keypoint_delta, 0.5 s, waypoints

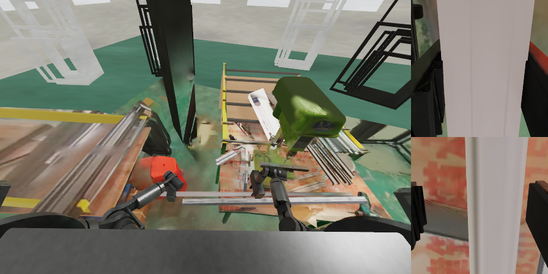R 356 1031 409, -1 100 -1, 0 -1 -100, 47. L -217 1065 399, -1 100 0, 0 0 100, 28. Base. Camera 1094, 1 73 68, 100 -1 0

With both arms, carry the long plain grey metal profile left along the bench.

R500500500500500496500500505 L500500505500500472500500528 B500500500
